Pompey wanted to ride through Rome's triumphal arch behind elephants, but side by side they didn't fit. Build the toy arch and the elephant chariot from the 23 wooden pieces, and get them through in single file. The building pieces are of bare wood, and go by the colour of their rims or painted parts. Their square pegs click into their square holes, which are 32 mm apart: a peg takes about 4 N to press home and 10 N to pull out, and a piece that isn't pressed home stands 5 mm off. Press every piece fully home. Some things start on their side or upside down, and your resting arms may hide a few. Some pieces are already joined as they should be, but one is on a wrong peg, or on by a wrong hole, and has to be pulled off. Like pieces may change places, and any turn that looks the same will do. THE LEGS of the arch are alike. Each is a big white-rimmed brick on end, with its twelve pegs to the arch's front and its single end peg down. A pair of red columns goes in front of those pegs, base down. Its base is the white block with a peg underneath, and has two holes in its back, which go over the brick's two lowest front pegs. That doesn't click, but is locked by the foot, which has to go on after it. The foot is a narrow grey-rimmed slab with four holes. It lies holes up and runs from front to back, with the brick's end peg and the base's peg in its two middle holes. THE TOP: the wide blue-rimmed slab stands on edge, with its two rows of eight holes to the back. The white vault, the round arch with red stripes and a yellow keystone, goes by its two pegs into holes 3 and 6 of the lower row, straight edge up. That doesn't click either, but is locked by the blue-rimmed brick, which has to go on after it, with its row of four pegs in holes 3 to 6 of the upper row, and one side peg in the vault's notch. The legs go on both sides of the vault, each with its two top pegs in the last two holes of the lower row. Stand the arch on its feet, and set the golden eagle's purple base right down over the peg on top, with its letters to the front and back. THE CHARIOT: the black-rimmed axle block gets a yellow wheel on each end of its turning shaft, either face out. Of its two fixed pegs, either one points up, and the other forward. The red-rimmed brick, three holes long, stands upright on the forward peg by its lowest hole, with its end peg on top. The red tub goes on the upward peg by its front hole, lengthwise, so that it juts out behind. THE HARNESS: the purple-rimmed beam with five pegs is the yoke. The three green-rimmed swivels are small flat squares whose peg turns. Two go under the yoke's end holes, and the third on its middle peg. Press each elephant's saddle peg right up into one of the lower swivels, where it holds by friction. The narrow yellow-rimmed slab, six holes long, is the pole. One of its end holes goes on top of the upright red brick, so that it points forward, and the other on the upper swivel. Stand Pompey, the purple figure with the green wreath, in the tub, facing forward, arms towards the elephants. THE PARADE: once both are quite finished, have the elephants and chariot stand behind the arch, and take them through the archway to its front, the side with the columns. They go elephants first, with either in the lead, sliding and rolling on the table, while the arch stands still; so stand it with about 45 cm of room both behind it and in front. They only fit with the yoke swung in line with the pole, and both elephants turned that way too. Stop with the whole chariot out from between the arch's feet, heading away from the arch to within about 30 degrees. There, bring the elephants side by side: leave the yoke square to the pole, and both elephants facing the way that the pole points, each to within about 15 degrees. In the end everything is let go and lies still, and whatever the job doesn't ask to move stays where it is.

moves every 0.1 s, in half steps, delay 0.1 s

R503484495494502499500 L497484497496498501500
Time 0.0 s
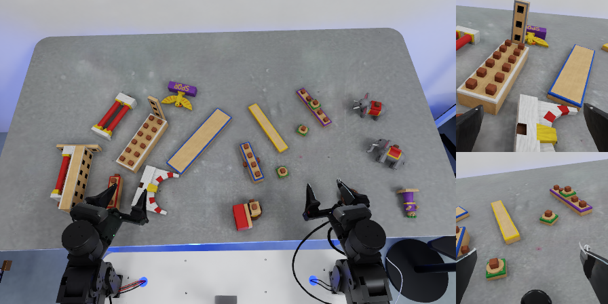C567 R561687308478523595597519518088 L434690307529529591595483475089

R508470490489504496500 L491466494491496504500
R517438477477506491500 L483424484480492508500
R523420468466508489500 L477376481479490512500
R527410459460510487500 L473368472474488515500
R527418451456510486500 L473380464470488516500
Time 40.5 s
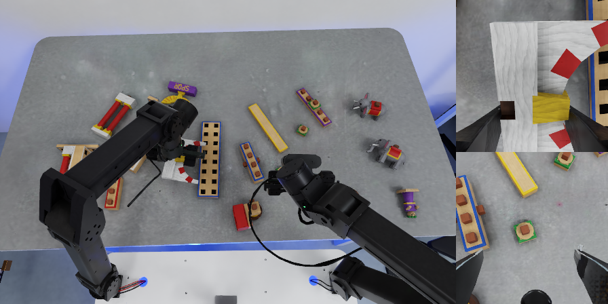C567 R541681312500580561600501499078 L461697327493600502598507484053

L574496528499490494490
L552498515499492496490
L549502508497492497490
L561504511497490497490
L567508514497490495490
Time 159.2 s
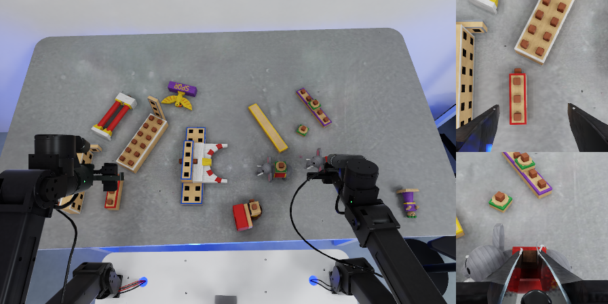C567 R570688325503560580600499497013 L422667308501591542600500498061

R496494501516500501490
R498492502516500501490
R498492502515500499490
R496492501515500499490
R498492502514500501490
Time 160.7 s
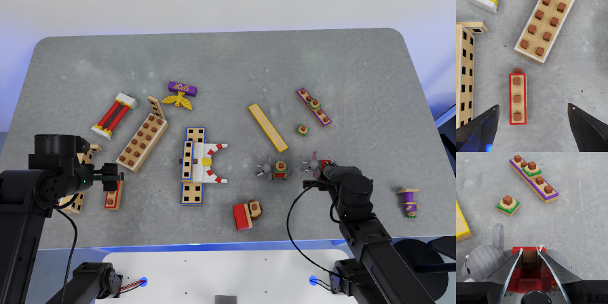C567 R568690324501550586600500499013 L422667308501591542600500498061

hold
R500512502498498502490
R499522504495498503490
R498526502493496503490
R496522501495496503490
R496518501
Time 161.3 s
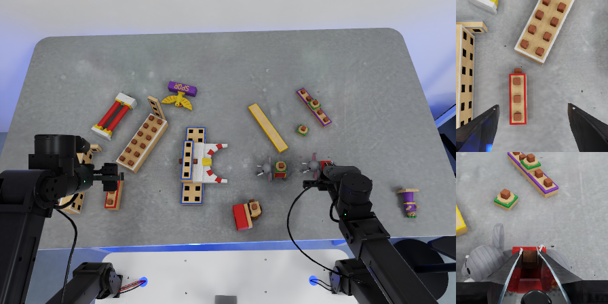C567 R569693324501553585600501499013 L422667308501591542600500498061

R495518503498496502490
R496514501
R496512501
R496512499
R496512499
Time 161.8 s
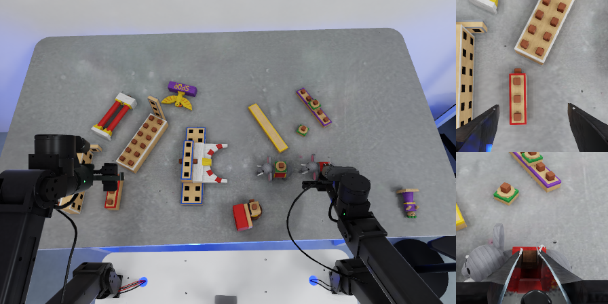C567 R569696324500553585600501500013 L422667308501591542600500498061

R496510499
R496506499
R496504499
R496504499
R496504499
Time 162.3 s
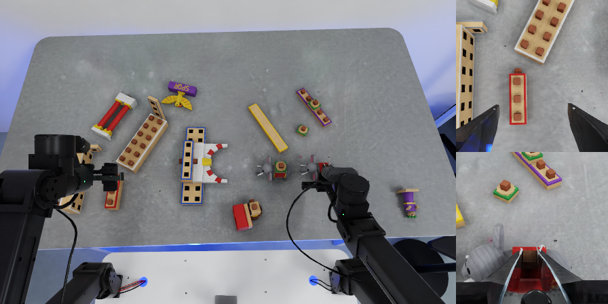C567 R569697324500553585600501500013 L422667308501591542600500498061

R496504499
R498504500
hold
hold
R498502498498500502514
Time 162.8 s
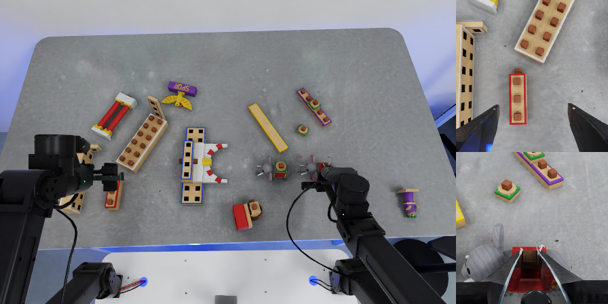C567 R568698325499553585600501501013 L422667308501591542600500498061

R498502498498500502511
R500502498498500500509
hold
hold
hold
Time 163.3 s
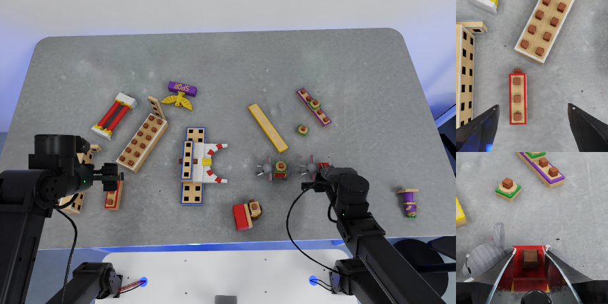C567 R568698324498554584600501501023 L422667308501591542600500498061

R501490488
R499480475
R499466465
R502458462
R502452460
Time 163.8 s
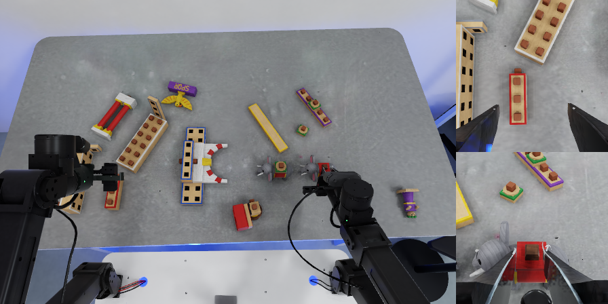C567 R568693320498553585600501502023 L422667308501591542600500498061

R503452456
R505474468
R503494484
R503504495
hold
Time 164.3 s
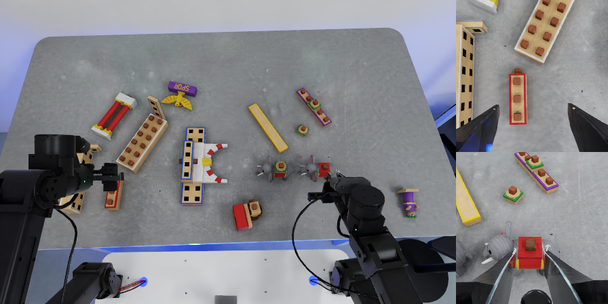C567 R568685314498554584600501502023 L422667308501591542600500498061

hold
R502496502
hold
hold
hold
hold
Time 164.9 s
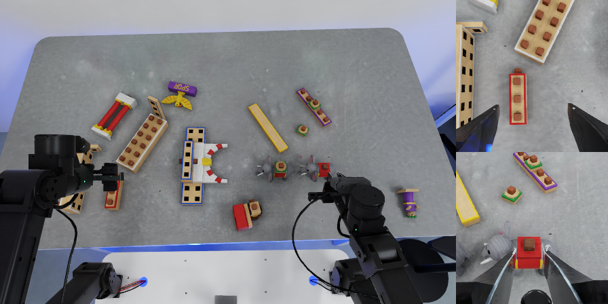C567 R568685314499554584600501501023 L422667308501591542600500498061

R499494506495502503530
R497488512491504506530
R494478527479510510518
R494476540471514512500
R491478551466516513500
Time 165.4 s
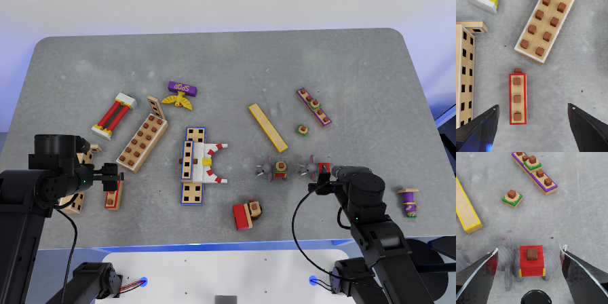C567 R568681318499560580600505497053 L422667308501591542600500498061

R491486553464518515500
R487498559465520513500
R487506561465522511500
R487518563463522509500
R487524563465522509500
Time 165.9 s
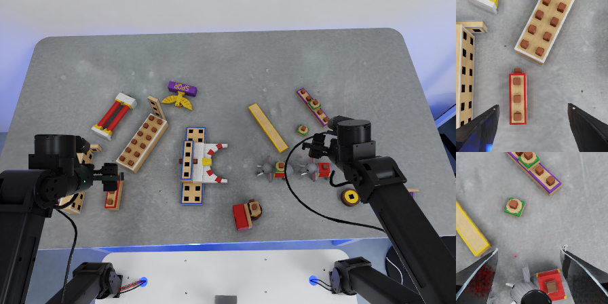C567 R564677334503579561597512480053 L422667308501591542600500498061

R492522537474516505500
R493530533477516503500
R491536543473518502500
R491536541477516501500
R491546531476516499500
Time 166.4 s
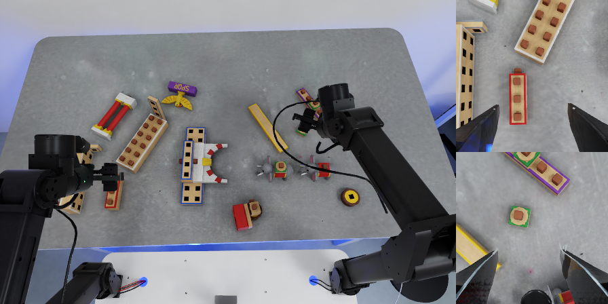C567 R561683347506590544593511465053 L422667308501591542600500498061

R492548535476516499500
R492556535476516499500
R497538514482510498500
R501532506488508497500
R501534506490506498500
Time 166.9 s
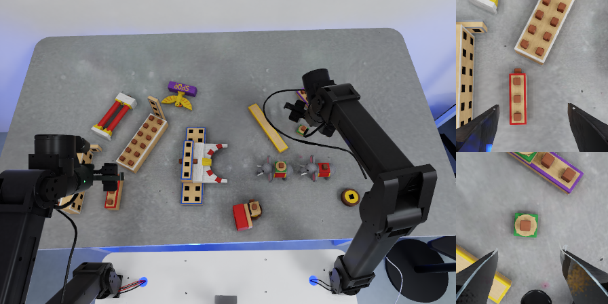C567 R559691355510595531589506454053 L422667308501591542600500498061

R503540507490506498500
R503534507490506498500
R503526507493504496500
R503524503493504496500
R504524499493502496500
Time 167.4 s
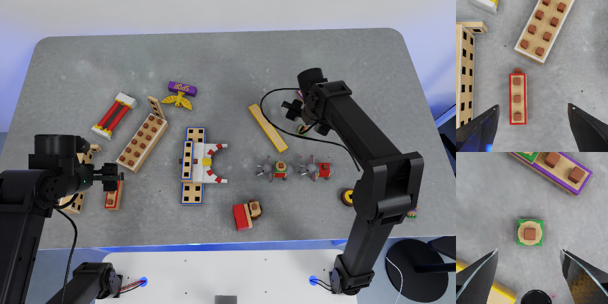C567 R558697358511596527587504451053 L422667308501591542600500498061

R502524498492502498500
R502522498492502498500
R502522498492502498500
R503516495495502497500
R504512493495502497500
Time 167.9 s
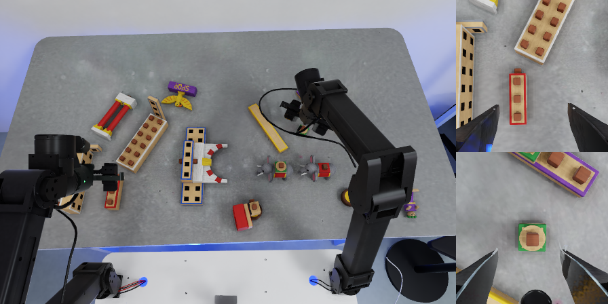C567 R558700360511596525586503450053 L422667308501591542600500498061

R506510493
R506510493
R506510493
R504510493
R504508493
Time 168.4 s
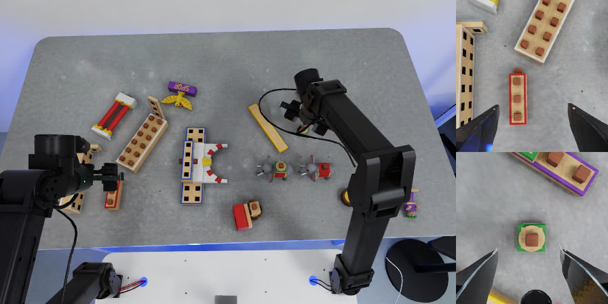C567 R558701360512596524586502449053 L422667308501591542600500498061

R503504497
hold
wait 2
R502508502
R502516502
R503528507
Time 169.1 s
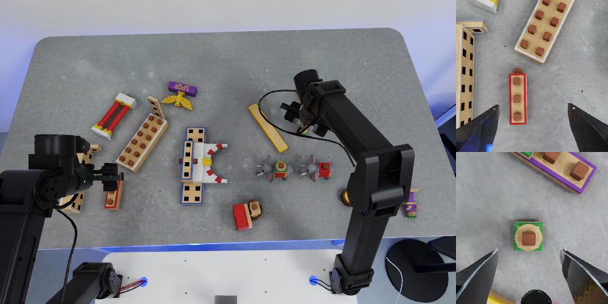C567 R559702359513597522586500449053 L422667308501591542600500498061

R504534509
R504532509
R503520505
R501516504
R501516504
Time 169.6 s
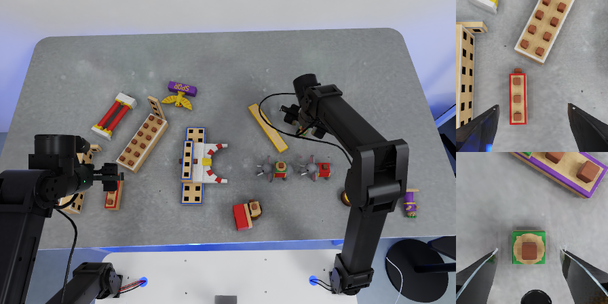C567 R560708360513597522586500448053 L422667308501591542600500498061

R501518504
R503518503
R501518504
R502516502
R500510502
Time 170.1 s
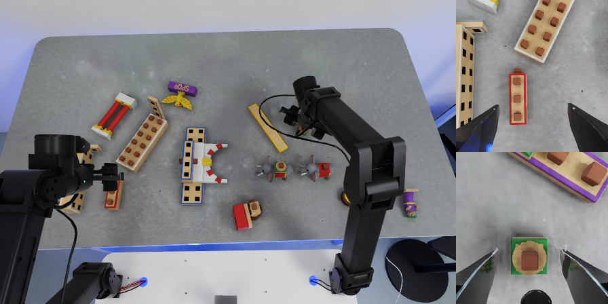C567 R560711361513597522586500448053 L422667308501591542600500498061

R500506500
hold
hold
hold
hold
hold
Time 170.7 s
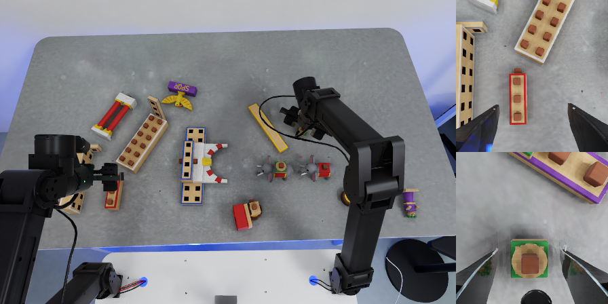C567 R560712362513597523586500448053 L422667308501591542600500498061

hold
hold
R498500500500500502460 L518504504499504496500
R498500500500500502460 L535506508497506493500
R498500500500500500461 L560512509496510491500
R500500500500500500471 L572512507497512487500
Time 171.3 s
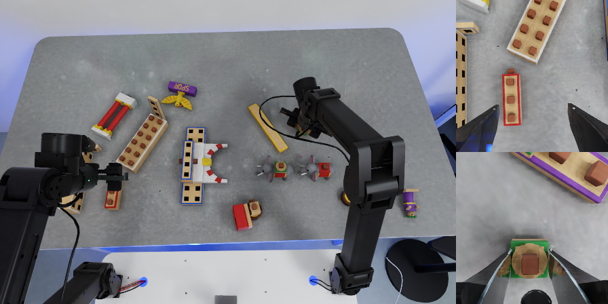C567 R560712361513597522586501449030 L426668309504591541600499494061

R500500500500500500471 L576512506497512487500
R500494500500500500471 L576514500497512487500
R500490500 L577518494494512489500
R500484500 L578518490492510488500
R500486500 L550514494493506492500
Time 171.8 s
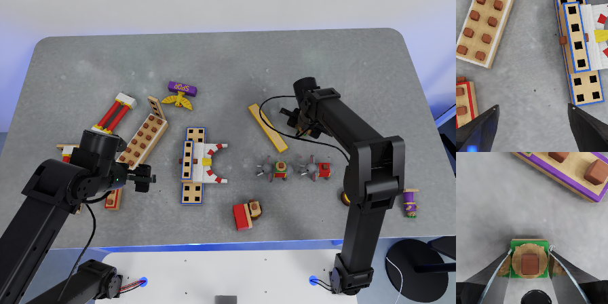C567 R560712361513597522586500449030 L444671309516592537598490482061

R501464496500498500490 L549514490495506493500
R504444489500494500490 L560516486495508493500
R505428485502492500490 L575518483493512492500
R504452491502494500490 L547512490495506495500
R508460473500486500490 L547512490497506495500
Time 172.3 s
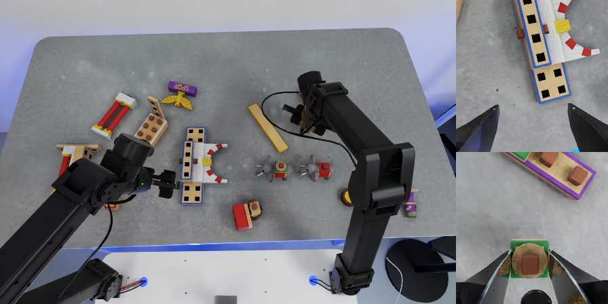C567 R561703359512597522587500451030 L458674306524592531595484475061

R514460454498480502490 L558514486497508495500
R518448443498474500490 L574518481497512495500
R512466464500482500490 L548512488498506498500
R509476459500480500490 L547510492501506496500
R509476447500476502490 L557514492503508497500
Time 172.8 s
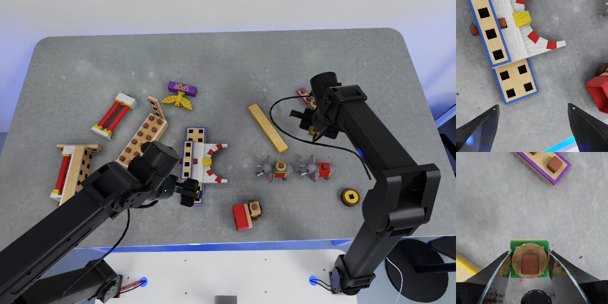C567 R564694350509597523593500464030 L471677302530592527592480468061

R513464439502472500490 L574516489503512497500
R508472463502482500490 L548512494502506498500
R507484459500480500490 L549508500505506497500
R507488446500476500490 L560508505509508496500
R510480435502472500490 L577512502511512494500
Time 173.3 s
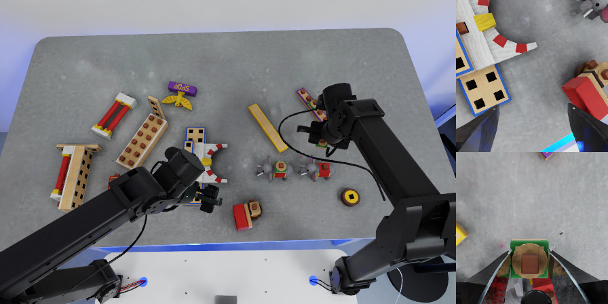C567 R567690338505597524598500480030 L484680300534591526589478460061

R504484460502480500490 L550506505509506496500
R503502466502482500490 L551504511511504494500
R502518460502482500490 L562506515515506495500
R505520450504478501490 L579512515518508494500
R500508473504484501490 L552506513513504495500
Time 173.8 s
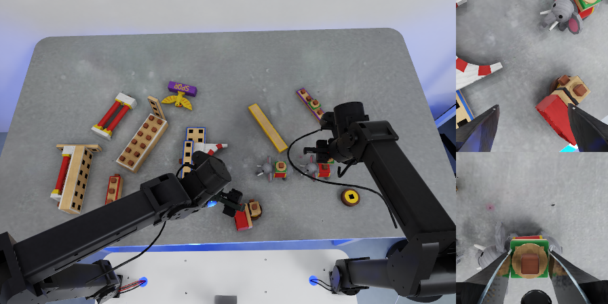C567 R569691326502597524600500495030 L499683300539587530585479451061

R497498493504492501490 L552504515515504495500
R497494505 L564506518520506494500
R497496503 L578512519522508492500
R497496503 L552506515515504495500
R496496501 L552504517517504496500
